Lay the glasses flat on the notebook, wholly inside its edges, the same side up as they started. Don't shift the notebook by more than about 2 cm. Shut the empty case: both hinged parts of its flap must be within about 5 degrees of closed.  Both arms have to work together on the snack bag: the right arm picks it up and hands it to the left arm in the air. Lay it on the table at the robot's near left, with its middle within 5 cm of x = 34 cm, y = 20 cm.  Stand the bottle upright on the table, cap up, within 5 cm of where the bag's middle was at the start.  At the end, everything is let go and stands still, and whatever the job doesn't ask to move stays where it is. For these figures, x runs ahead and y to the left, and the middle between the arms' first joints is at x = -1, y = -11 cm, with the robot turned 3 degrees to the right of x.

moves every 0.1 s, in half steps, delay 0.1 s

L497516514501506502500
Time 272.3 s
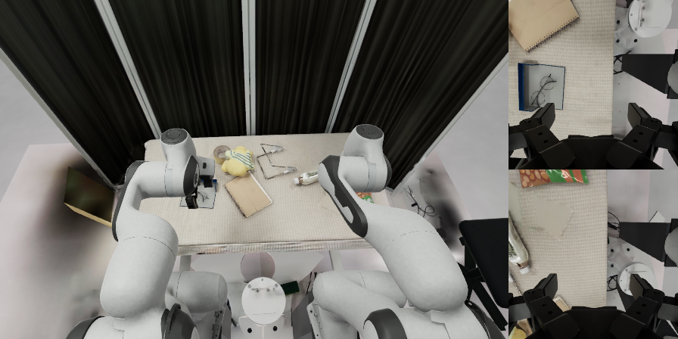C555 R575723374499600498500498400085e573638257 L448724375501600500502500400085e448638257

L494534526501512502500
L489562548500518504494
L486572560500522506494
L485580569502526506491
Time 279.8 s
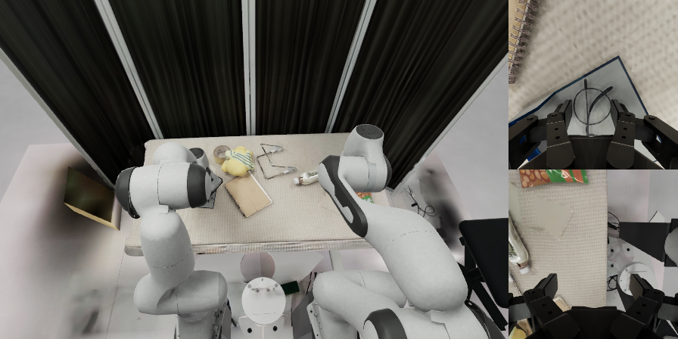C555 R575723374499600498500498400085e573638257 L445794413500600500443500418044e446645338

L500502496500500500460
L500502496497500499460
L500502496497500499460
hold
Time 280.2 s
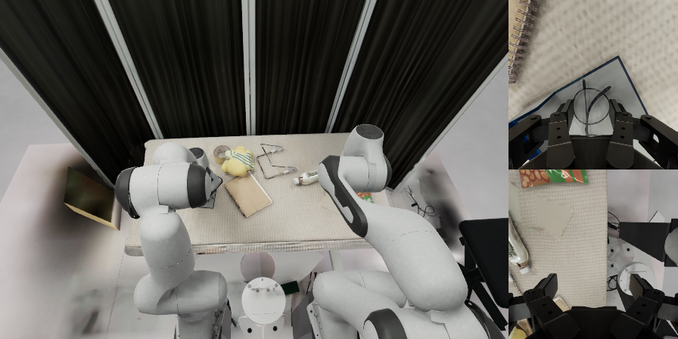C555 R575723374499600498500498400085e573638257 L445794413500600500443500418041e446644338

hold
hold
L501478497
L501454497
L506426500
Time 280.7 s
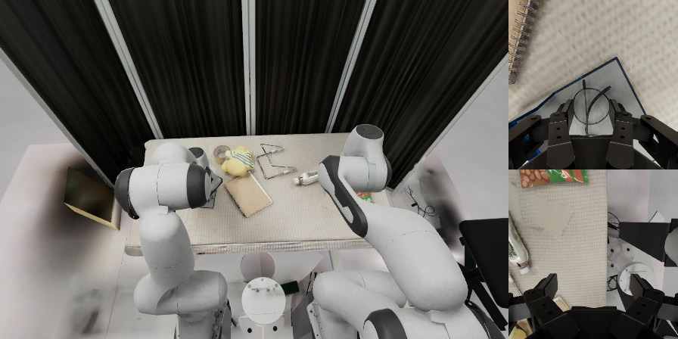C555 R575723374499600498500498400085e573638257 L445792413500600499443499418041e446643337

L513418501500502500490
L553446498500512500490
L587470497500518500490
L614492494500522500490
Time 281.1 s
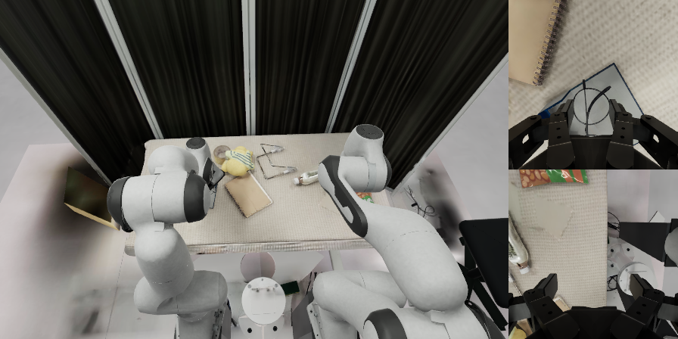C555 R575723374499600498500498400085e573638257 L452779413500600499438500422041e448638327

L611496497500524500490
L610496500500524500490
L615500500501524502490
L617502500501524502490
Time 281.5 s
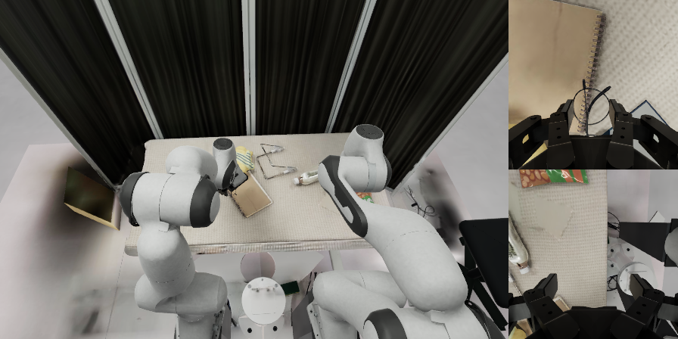C555 R575723374499600498500498400085e573638257 L477779411500600499424500435041e454639328

L612502499500524500490
L571524505500516500490
L535544505501508502490
L505554507
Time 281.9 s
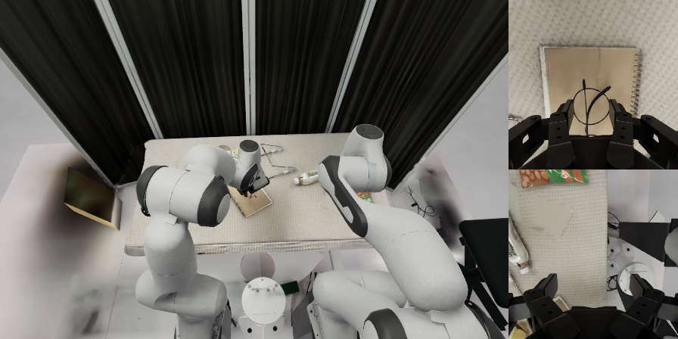C555 R575723374499600498500498400085e573638257 L497782410500600499415500447041e459641332

L502542506
L500522506
L500514506
L500504506
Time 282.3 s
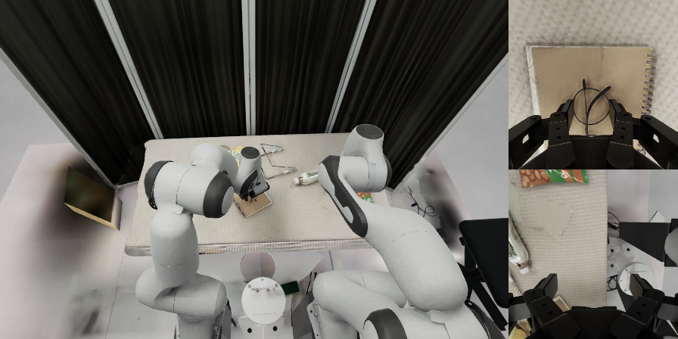C555 R575723374499600498500498400085e573638257 L497791410500600499415500448041e461646338

L502500506
L502500504500500500518
L502498504500500500518
L502498504500500500518
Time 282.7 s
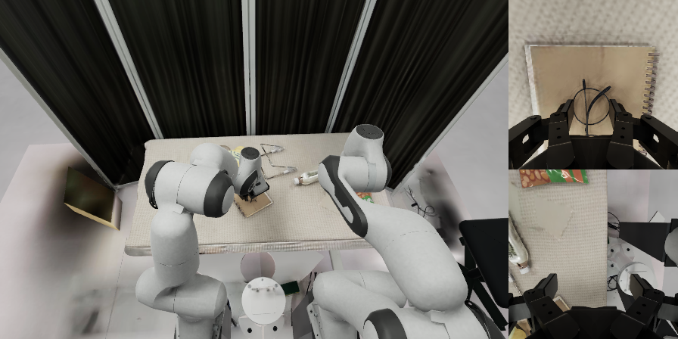C555 R575723374499600498500498400085e573638257 L497791411500600499415500448045e461646339

L502498504500500500512
hold
hold
hold
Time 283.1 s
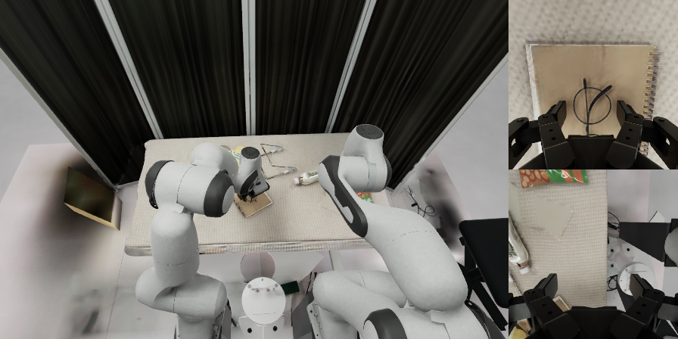C555 R575723374499600498500498400085e573638257 L497791411500600499415500448060e461646338

hold
L500474500
L500448500
R476508499502490499500 L483428501500486500500
R449518497502478499500 L465430499500472500500
R412532495503466497487 L435456501500450500494
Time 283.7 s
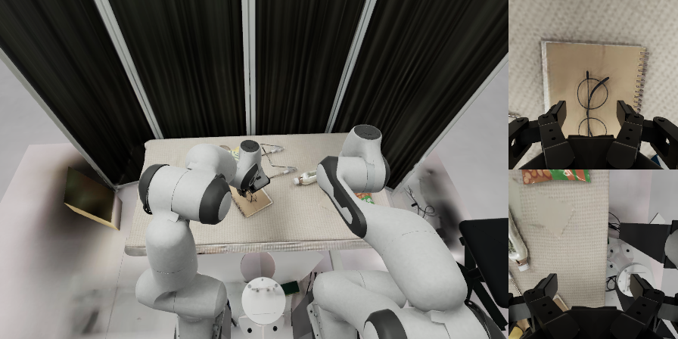C555 R572724374500600498506498400085e573638257 L495780412500600500419500441060e459641332

R396538495505458496487 L421472502500432500494
R381542495507452495481 L413482503500426500491
R377544496505450496490 L415478505500426500500
R374546498505450496482 L415478505500428500493
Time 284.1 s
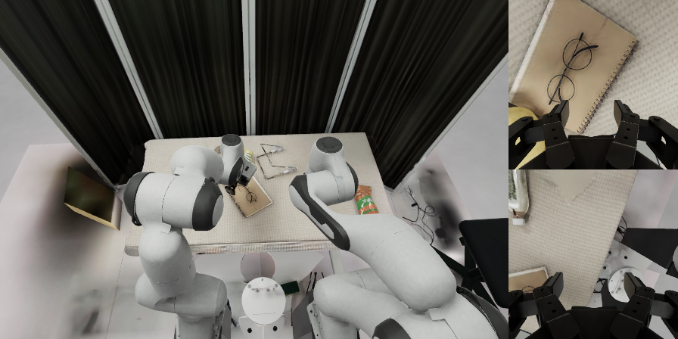C555 R549732372504600502539501408068e576637259 L479774413500600499459500409052e455638326

R374546498506450498490 L416480506501426502500
R373546496506450498481 L415488509501426502493
R373544496505450496489 L416490511500428500500
R374544500505448496481 L414494516500428500494
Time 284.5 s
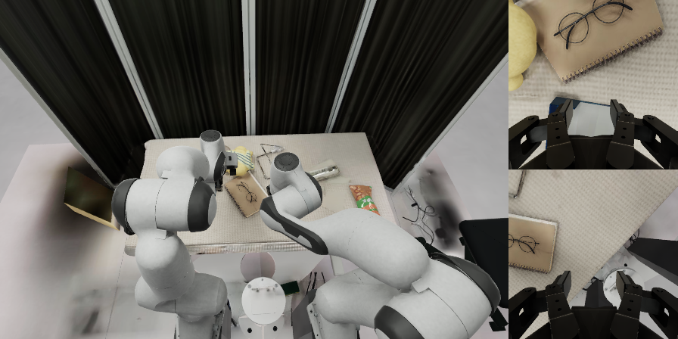C555 R522741371505600508571502430050e575633271 L460771415500600500515500401043e451636323

R375544502505448496489 L413496519498426501500
R376546503507452495482 L417502523498426501494
R375548506508454494489 L418508527500428500500
R378554513511456495483 L416510528501428502494
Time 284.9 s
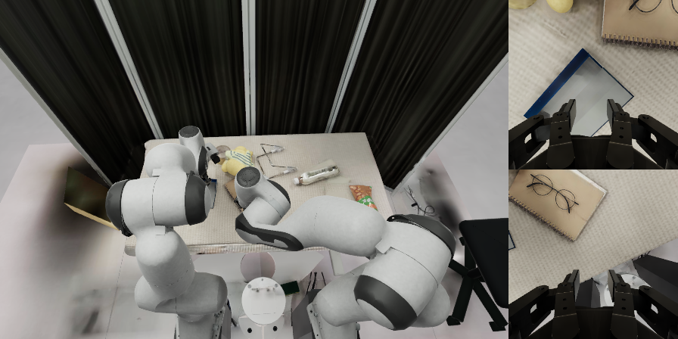C555 R495751370504599514593502463031e566631289 L442770419501600499566499425036e448637325

R384556522511460495490 L414512529501426502500
R389558530514464497486 L417510530500428500495
R389560535516468498493 L417512530500428500500
R394564537519472499489 L443516519498452501500
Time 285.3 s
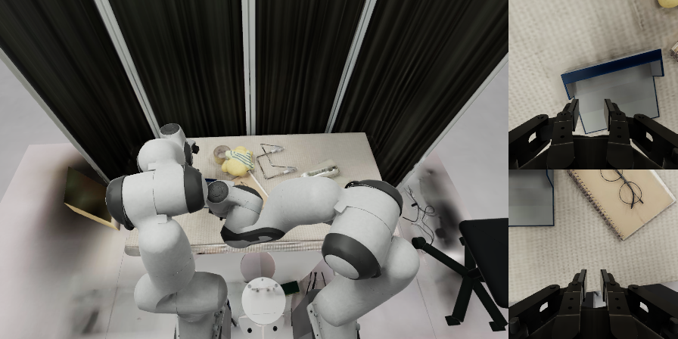C555 R471763374501597524600501493014e553636310 L423773425500600500596500473030e445641332

R396566541519474499495 L470524512498474501500
R404560546520478501492 L495518504500488500500
R412558545518480501500 L495504504
R436544533515484500500 L498496501
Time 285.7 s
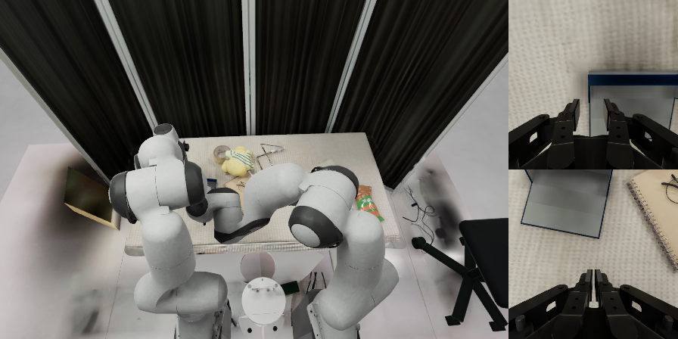C555 R450776382495593536599500512003e539647327 L417776427500600499600500491029e444644337

R450532525512490502500
R476512514507496501500
R493504505
R503500501500500500490
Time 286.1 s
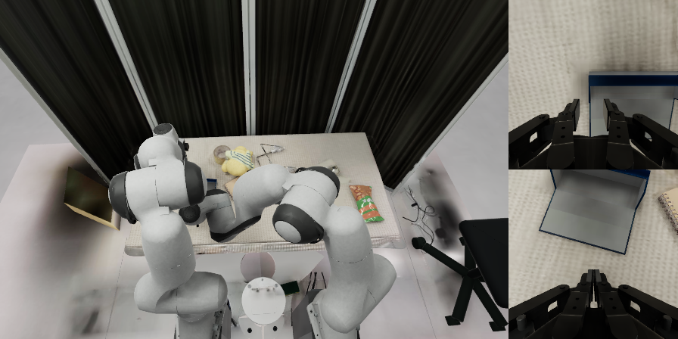C555 R442782386492591541598500519002e532654332 L417776427500600500600500491029e444643337

hold
hold
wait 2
R500510506505500502499 L496518502
R499520513512500502499 L493538505
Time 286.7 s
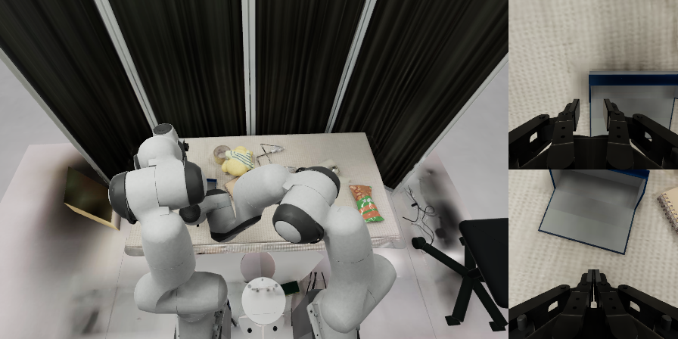C555 R442782386492590542598500519001e532654332 L417776427500600500600500491029e444644337

R498528516516500502499 L494552507
R493528516517500504499 L499548507
R494524518517500504499 L502538506
R497524519515500505499 L500536504
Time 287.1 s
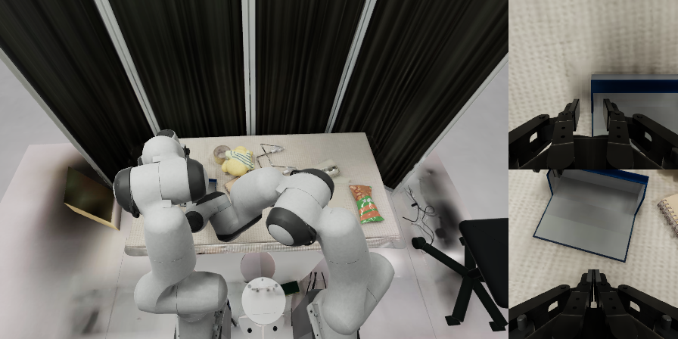C555 R442787389491585551598499519001e528657332 L416785427499600499600501491029e444648342

R495526519514500503499 L499524503501500497471
R495524519517500504499 L500508504501500497471
R496514510512500502499 L502496504502500499474
R496504502 L501498502500500500484
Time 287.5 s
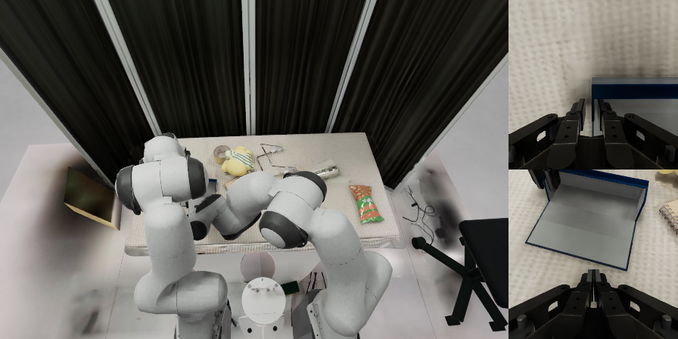C555 R442792393489579560598500519001e524660332 L416789428500600500600500491011e443649345

R496496502 L502502499500500500493
hold
L501500502491500499500
L502498504485500500500
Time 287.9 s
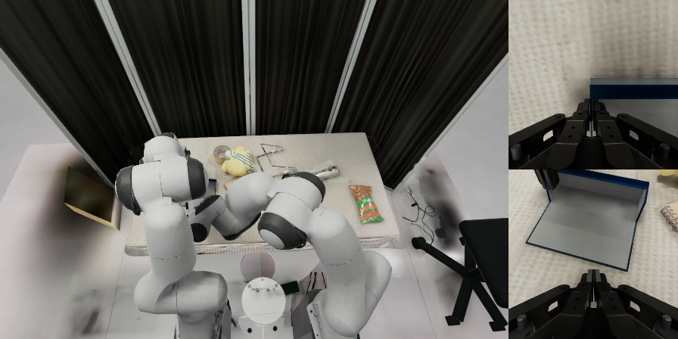C555 R442791393488579561598500519001e524660331 L416789428500600500600500490004e443650345

L500496506477500503496
L499494509476500504496
L499494509474500504496
L499494509475500502496
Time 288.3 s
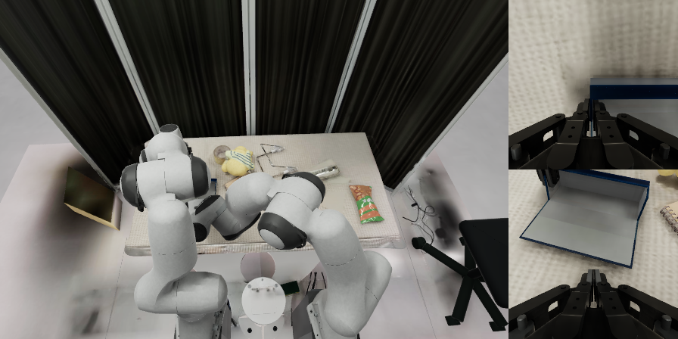C555 R442791393489579561598500519001e524660331 L416788429499599484600500490004e444653348

R499502509 L499496507487500501496
R501502519 L498500505
R504500531
R504498535
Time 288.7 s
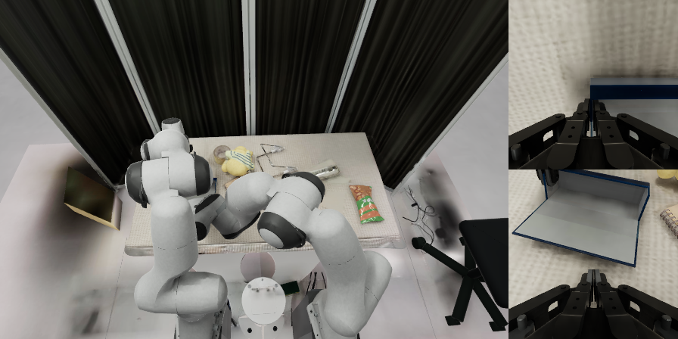C555 R442792395489578561598499519001e524661332 L417787430498597475600500490004e445656352

R503498533
R501500530
R500500522 L499502498511500500496
R499498513 L498506494519500499496
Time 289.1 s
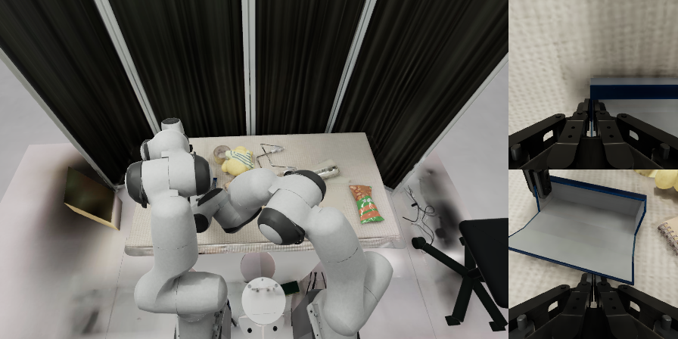C555 R443791402489579561598499519001e524662334 L416787430498597477600500491004e445655351

R501498508 L500508489525500498496
R501498508 L501508487524500496496
R502498510 L503508490523500497496
R499498509 L503508492518502497496
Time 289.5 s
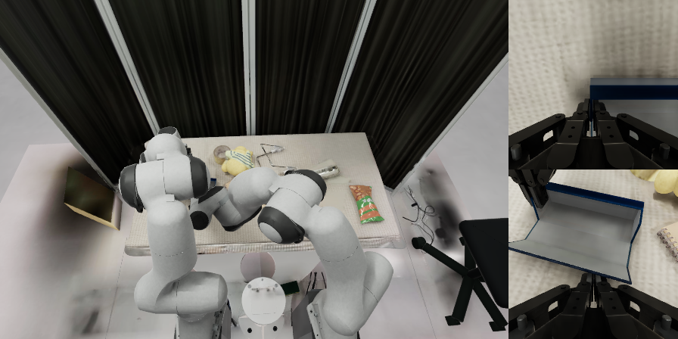C555 R443791404489579561598499519001e525663335 L416788429499600494600500491004e444651347

R500500504 L502504495508502499521
L503504497502500499521
L503504497497500499520
L503498501500500500511
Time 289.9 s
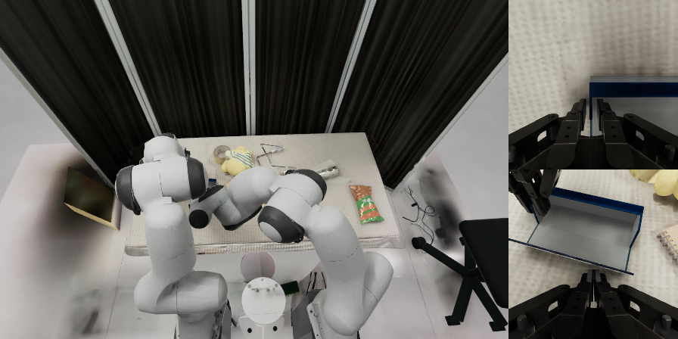C555 R443790405489579561598499519001e525663336 L416789428500600500600500490019e443649344

L503476503
L503456501
L498438496
L493436494497500497500
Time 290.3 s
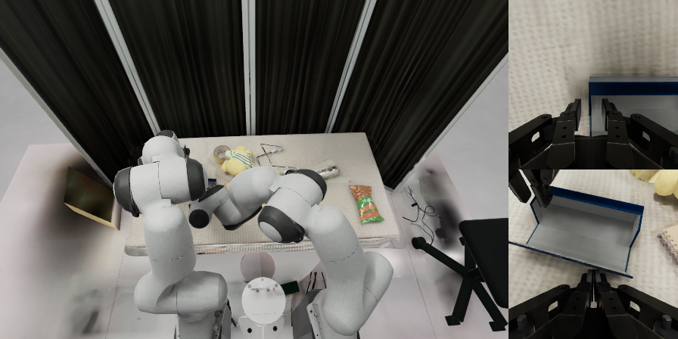C555 R443791405489579561598500519001e525663336 L416783428500600501599500490026e443647342

L472436490498500490511
L453434487498500484511
R501486513 L442436480499500481517
R504472524 L452440483497500482510
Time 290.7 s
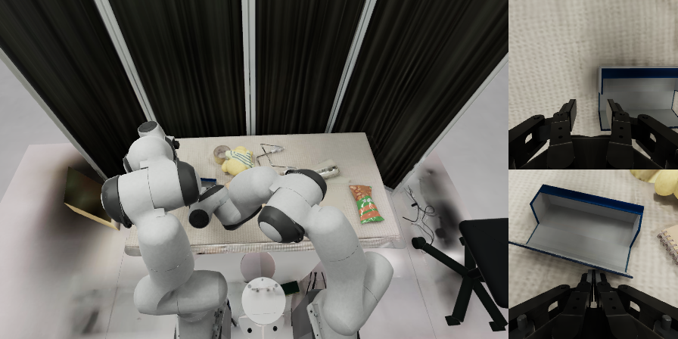C555 R443790405489579561598499519001e525663336 L409770426508600500599492491037e440642334

R503462533498500501499 L471454492498500486513
R503464529496500500499 L476466495497502488505
R502474532493500499499 L490484497
R504478535493502499499 L500496500
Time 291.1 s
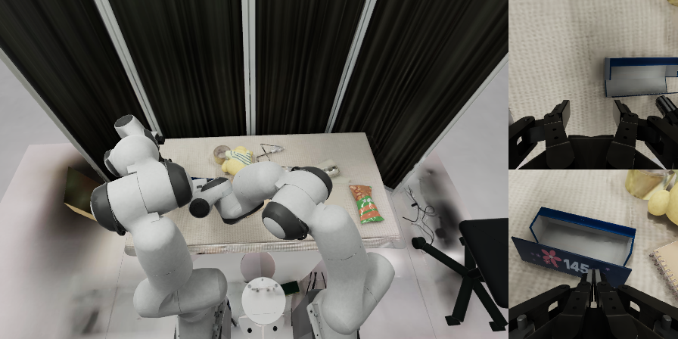C555 R443784412489580559598500519001e528661337 L401761424517598498598483490051e437641331

R501484540490500497499 L505502502
R497492540490500497499
R493496542490500497499
R494498544493500499499
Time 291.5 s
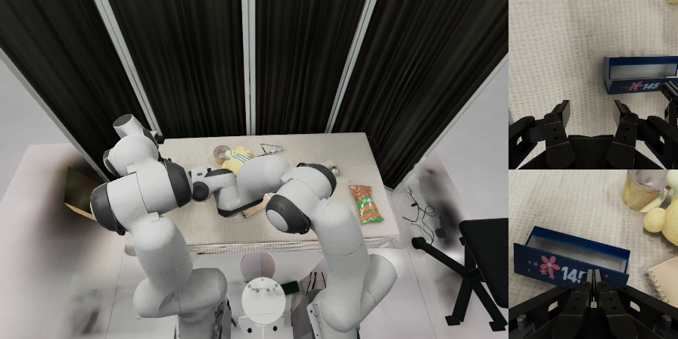C555 R444781420490583554598500519001e531663341 L402761424518598498598482490051e437641331

R496504538
R500512537
R501518523
R499516518
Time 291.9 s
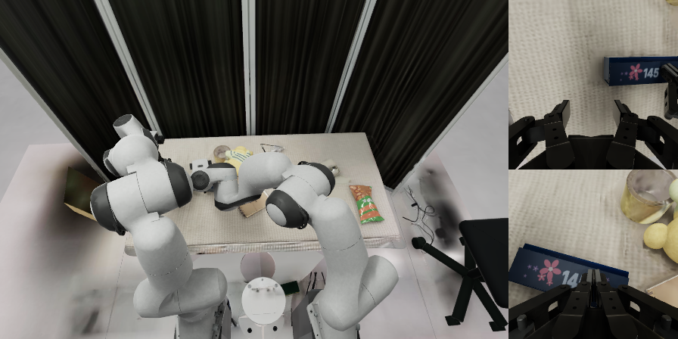C555 R444782429490585552598500519001e531667346 L402761424518598498598482490051e437641331

R499508507
hold
hold
hold
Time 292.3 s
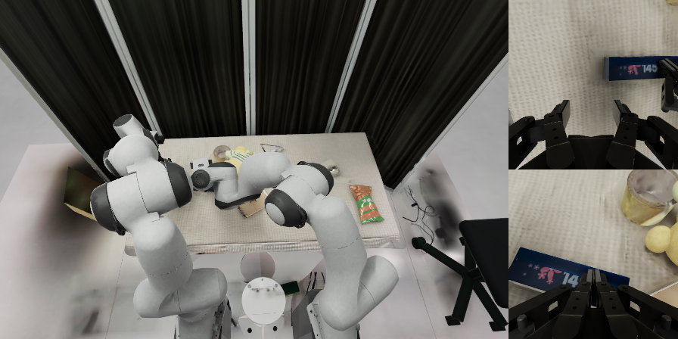C555 R444783430490585552598500519001e532668347 L402761424518598498598482490051e437641331

R500476496497500499499
R501452493495500498499
R520422470481500495514
R538414445467500492500
R568422435460500493507
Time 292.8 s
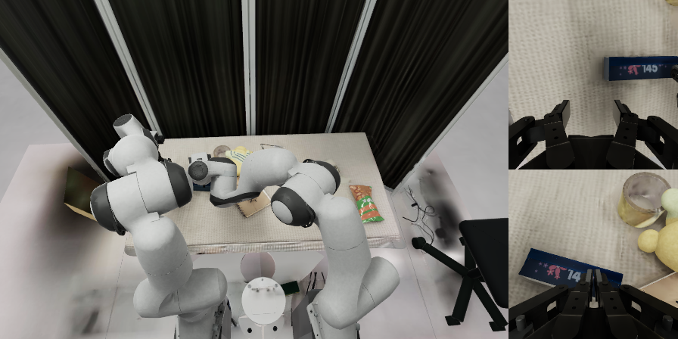C555 R446773427492589544598500519008e536662344 L402761424518598498598482490051e437641331

R586432441463500494500
R617468458474502495500
R635490475484502498506
R644504482491502499511
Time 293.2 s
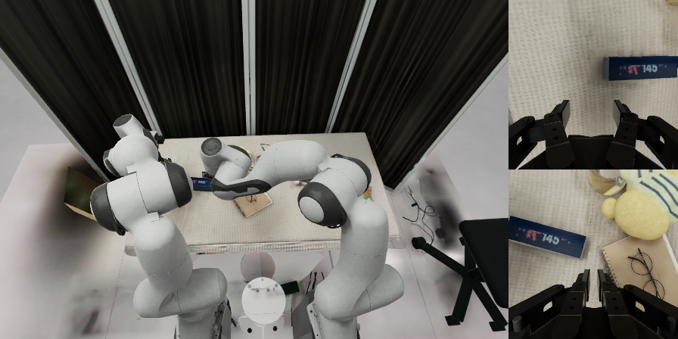C555 R466762417497597523599499517012e551649338 L402761424518598498598482490051e437641331

R639502482494502500509
R638498482496502500509
R635500481494502500506
R638502484492502501509
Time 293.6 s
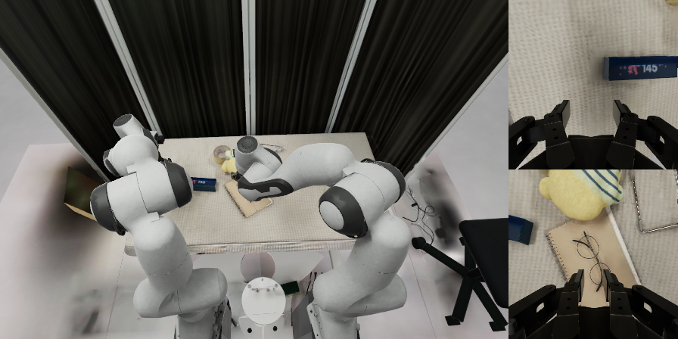C555 R496763415497598519599500515026e562640328 L402761424518598498598482490051e437641331

R637500485494502500506
R636500483494502500509
R636500483493502499506
R637500487493502499509
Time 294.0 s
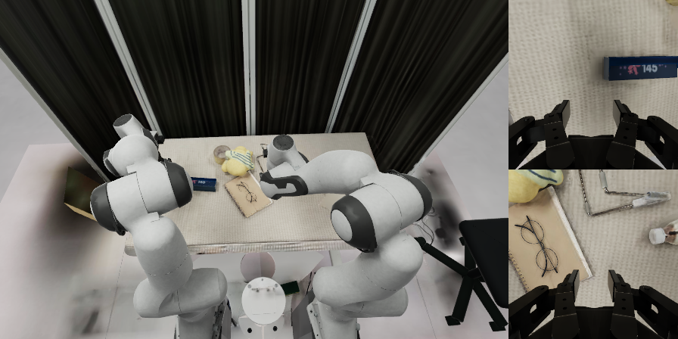C555 R526763412498599513599500513037e567635317 L402761424518598498598482490051e437641331

R637500487493502499506
R636502483494502500509
R636502483494502500506
R637502485493502499509
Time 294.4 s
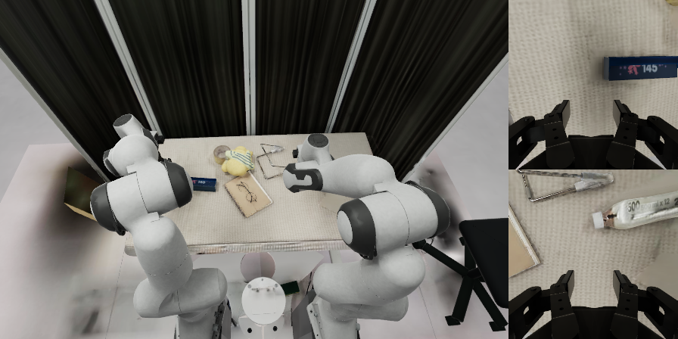C555 R556764410498600509599501511048e570633312 L402761424518598498598482490051e437641331

R635502488493502499506
R634500488493502499509
R635500488493502499505
R634510490493500499508
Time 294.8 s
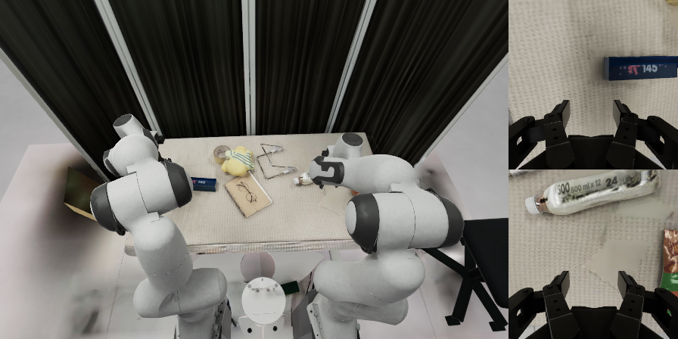C555 R585764408499600504600500509059e575633311 L402761424518598498598482490051e437641331

R636520494494500500500
R625534498496502500507
R617538500
R598546503
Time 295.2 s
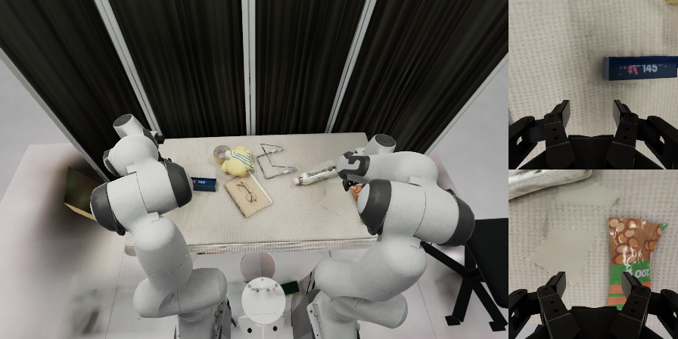C555 R614769406500600501600500507067e584635317 L402761424518598498598482490051e437641331

R590552504
R569544504
R549532504
R519510503
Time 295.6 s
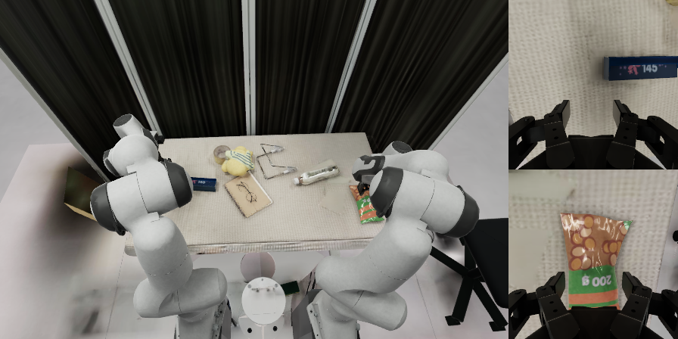C555 R631779407500600501600500507068e593640326 L402761424518598498598482490051e437641331

hold
hold
hold
hold
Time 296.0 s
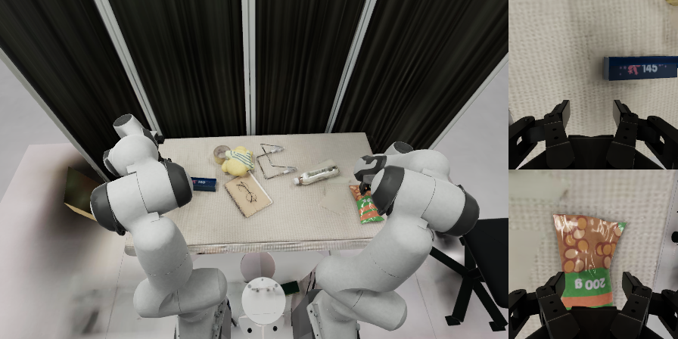C555 R633780407500600501600500507068e594642327 L402761424518598498598482490051e437641331

hold
R497520499498502501500
R497542499498506501500
R498554501
R502546506
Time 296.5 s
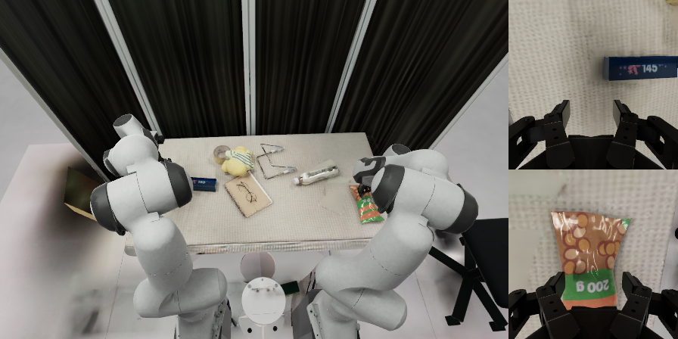C555 R632785406499600499600501505068e596643329 L402761424518598498598482490051e437641331

R503528503
R503520503
R503522501
R501526502
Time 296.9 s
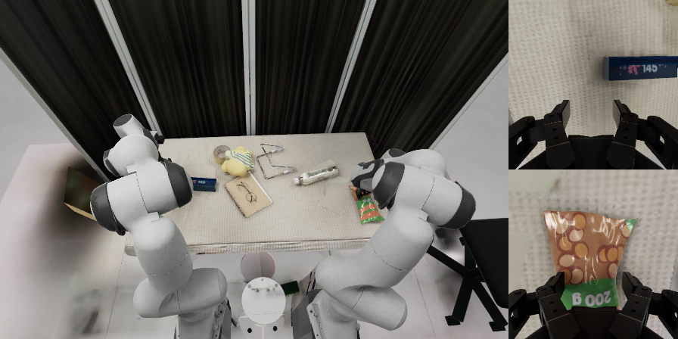C555 R632790407499600500600501505068e598646332 L402761424518598498598482490051e437641331

R493522479500504500500
R486514456500510500500
R479508427500514500500
R474506416500514500500
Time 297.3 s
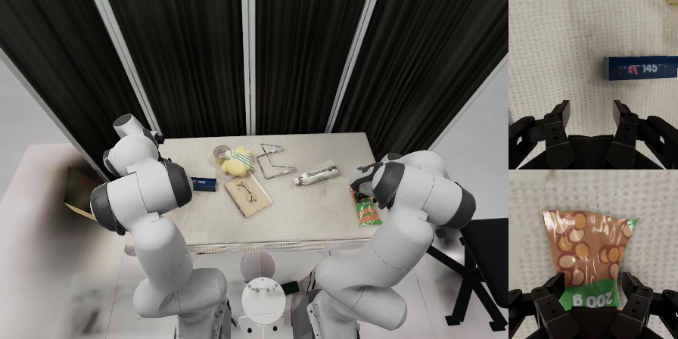C555 R631793402500600500600500500068e598645332 L402761424518598498598482490051e437641331

R476508415498514501500
R475506419498516501500
R477504423500516500500
R476502421502516499500
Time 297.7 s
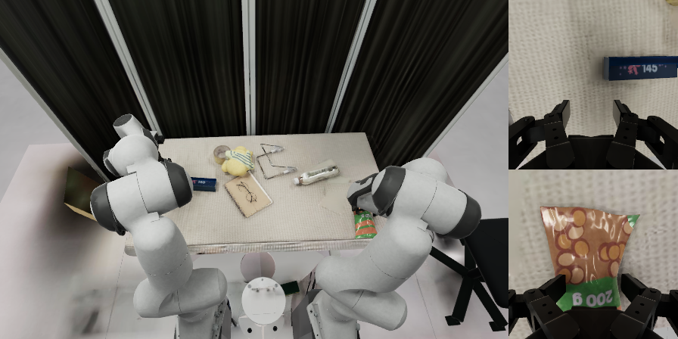C555 R626793385500600499599500489068e594640325 L402761424518598498598482490051e437641331

R481502432500514500500
R484502446500510500500
R494504474
R498504490
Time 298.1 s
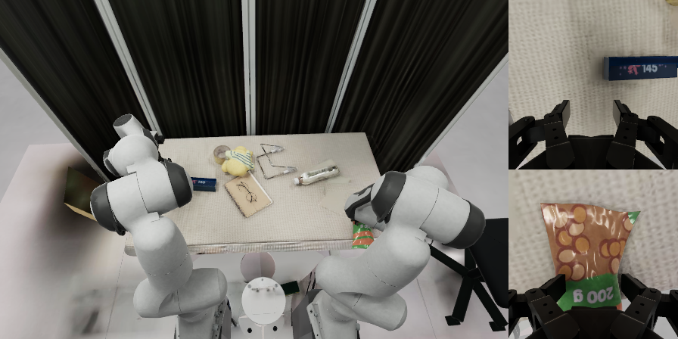C555 R623793373501600500598499480068e591637319 L402761424518598498598482490051e437641331

hold
hold
hold
hold
hold
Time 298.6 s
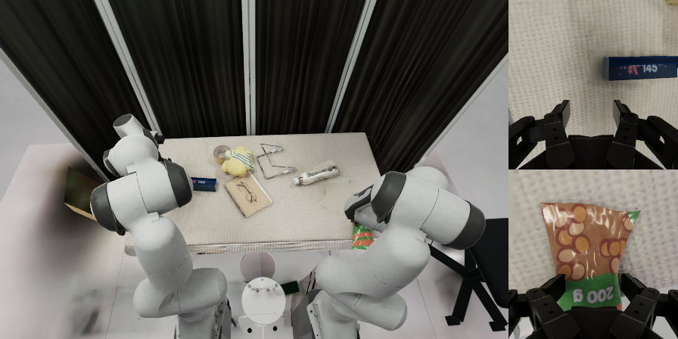C555 R622793373501600500598499480068e590637319 L402761424518598498598482490051e437641331

hold
R500478500 L522496491500498496500
R500454500 L546494481500496489500
R507438484504502516500 L580488467501496482507
R513442469508504531500 L594486461500496478507
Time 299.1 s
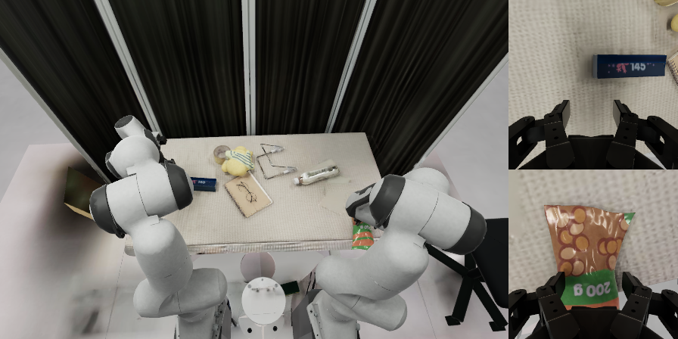C555 R623788372499600500598501479068e588635315 L409760421523597498597477492052e438639328

R524468453515506548500 L611484454500494474512
R530482453517508551500 L618484451501494471506
R532490452516508554500 L621486448501494471510
R534490451516506554500 L622484450499492472506
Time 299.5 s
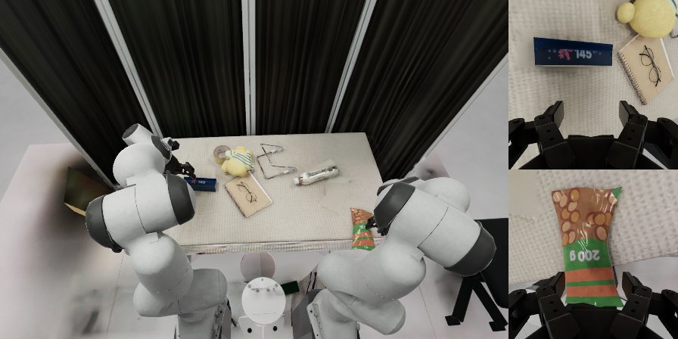C555 R627782362466593510590535475068e590634308 L433756412542591499591458496065e441635318

R530490457518506553500 L623486456499494472511
R530492457517508551500 L625488457502494473506
R514512471515504552505 L625492462500496474509
R502526484517502551505 L625494462501496476500
